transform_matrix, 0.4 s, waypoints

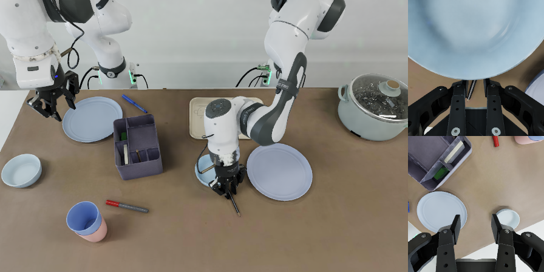R 529 -385 292, 1 -6 -100, 84 -53 4, 48. L 652 83 15, 27 16 -95, -53 85 0, 27. Camera 1041 -33 886, -58 3 -81, 3 100 2
right matrix: 0.536 0.844 0.007 0.529 0.843 -0.534 -0.058 -0.385 -0.045 0.037 -0.998 0.292; gripper: 0.048
left matrix: -0.808 -0.526 0.266 0.652 -0.501 0.851 0.159 0.083 -0.310 -0.005 -0.951 0.015; gripper: 0.027

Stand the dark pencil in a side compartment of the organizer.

right matrix: 0.537 0.844 0.007 0.529 0.842 -0.536 -0.058 -0.385 -0.046 0.037 -0.998 0.292; gripper: 0.049
left matrix: -0.808 -0.526 0.265 0.652 -0.502 0.850 0.159 0.083 -0.310 -0.005 -0.951 0.015; gripper: 0.031
